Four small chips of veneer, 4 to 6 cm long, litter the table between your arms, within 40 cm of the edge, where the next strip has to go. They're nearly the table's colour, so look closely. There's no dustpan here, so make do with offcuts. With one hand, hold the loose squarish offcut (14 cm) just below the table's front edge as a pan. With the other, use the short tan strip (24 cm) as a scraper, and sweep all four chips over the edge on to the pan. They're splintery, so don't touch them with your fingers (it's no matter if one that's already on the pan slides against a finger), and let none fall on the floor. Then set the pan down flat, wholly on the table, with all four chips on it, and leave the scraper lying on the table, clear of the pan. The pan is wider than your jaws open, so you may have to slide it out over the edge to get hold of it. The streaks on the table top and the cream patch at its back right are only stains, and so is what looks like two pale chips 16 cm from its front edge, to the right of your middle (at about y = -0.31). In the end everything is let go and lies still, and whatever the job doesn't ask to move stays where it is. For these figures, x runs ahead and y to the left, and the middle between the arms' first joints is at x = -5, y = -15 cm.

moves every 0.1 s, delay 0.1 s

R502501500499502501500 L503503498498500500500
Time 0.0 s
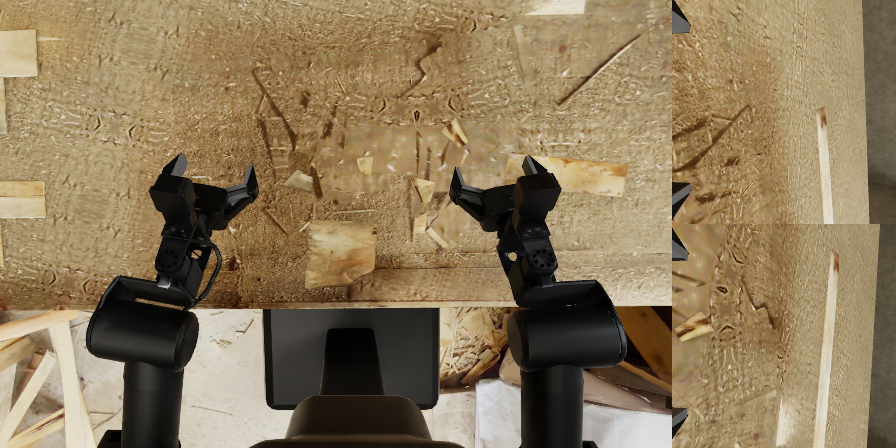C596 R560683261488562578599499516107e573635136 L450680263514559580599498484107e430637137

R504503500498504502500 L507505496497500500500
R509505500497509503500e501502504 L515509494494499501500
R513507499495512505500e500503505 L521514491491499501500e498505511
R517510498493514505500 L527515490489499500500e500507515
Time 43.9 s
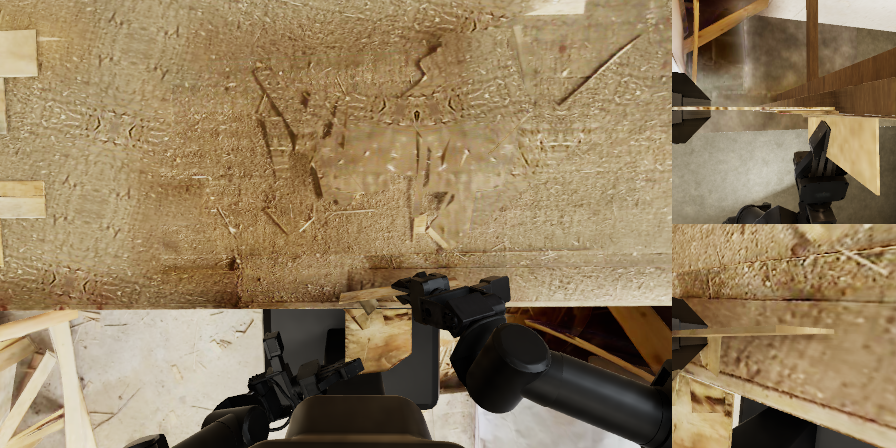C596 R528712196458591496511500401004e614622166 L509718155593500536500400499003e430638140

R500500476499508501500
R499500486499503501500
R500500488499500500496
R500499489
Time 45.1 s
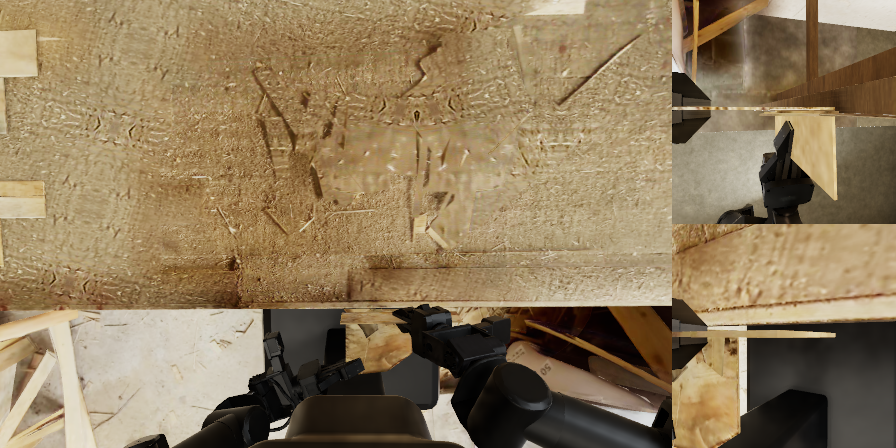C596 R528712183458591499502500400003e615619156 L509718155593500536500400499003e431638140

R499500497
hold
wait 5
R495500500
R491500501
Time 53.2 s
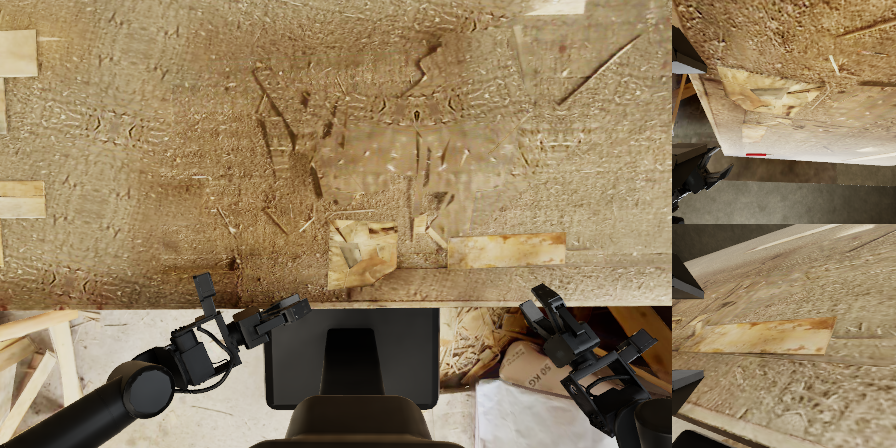C596 R588700198457559568501576435060e634584165 L482698194587537533534407513059e386611152

hold
hold
hold
hold
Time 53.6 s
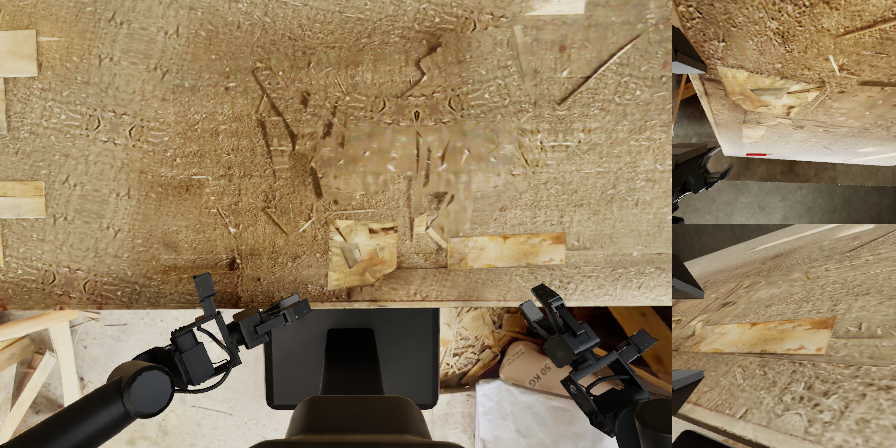C596 R588700198457559568501576435060e634584165 L482698194587537533534407513059e386611152

done
